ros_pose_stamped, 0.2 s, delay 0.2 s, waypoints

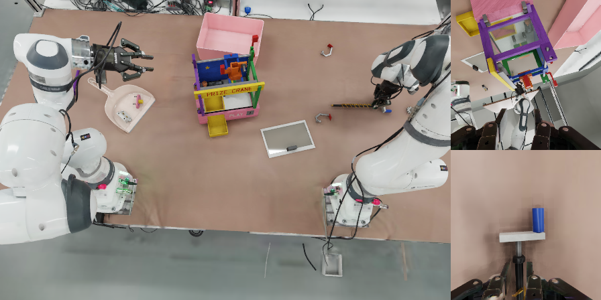R 438 -719 18, -21 -2 -98, -98 -4 21, 20. L 331 296 402, 25 -87 -43, 95 13 29, 33. Camera -207 10 1090, 32 1 -95, 5 -100 1
right_pose: {position: {x: 0.4377, y: -0.7186, z: 0.0185}, orientation: {x: 0.717, y: -0.689, z: -0.069, w: 0.077}}
right_gripper: {position: 0.0201}
left_pose: {position: {x: 0.3310, y: 0.2959, z: 0.4019}, orientation: {x: 0.613, y: 0.583, z: -0.245, w: 0.473}}
left_gripper: {position: 0.0334}

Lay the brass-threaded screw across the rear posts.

right_pose: {position: {x: 0.4376, y: -0.7187, z: 0.0389}, orientation: {x: 0.717, y: -0.690, z: -0.069, w: 0.071}}
right_gripper: {position: 0.0002}
left_pose: {position: {x: 0.3304, y: 0.2963, z: 0.4016}, orientation: {x: 0.619, y: 0.578, z: -0.243, w: 0.473}}
left_gripper: {position: 0.0338}
